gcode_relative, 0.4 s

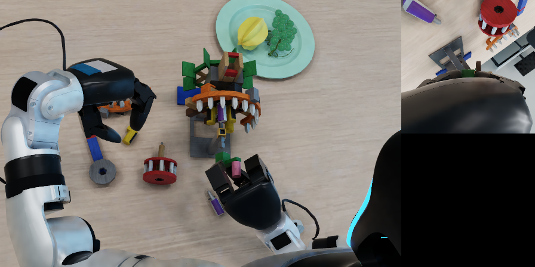R 235 32 96, 80 31 -51, 5 82 57, 18, tips -33 73 132, -33 96 125, -59 42 53. L 257 206 183, -50 -37 -78, 59 -81 0, 21, tips 24 69 118, 25 98 120, 54 44 49. Camera 6 210 728, 41 -20 -89, -6 -98 19

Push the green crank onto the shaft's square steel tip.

T1 G91 G1 X3.9 Y0.1 Z-0.5 A0.0 B0.0 C0.0 S0.0
T2 G91 G1 X0.0 Y0.0 Z0.0 A0.0 B0.0 C0.0 S26.1
